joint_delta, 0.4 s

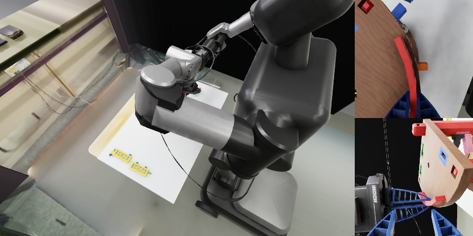R joints -47 -76 76 -78 -6 -68 48, 352 -163 283, 14 97 -17, -4 -17 -98, 40. L joints -106 38 -92 -103 -86 -57 -106, 325 -61 245, 6 -24 -97, -96 -29 1, 7. Camera 104 436 910, 24 -45 -86, -88 -47 0

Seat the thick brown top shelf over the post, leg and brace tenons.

R500500500500500500500501 L500501499497498501495513
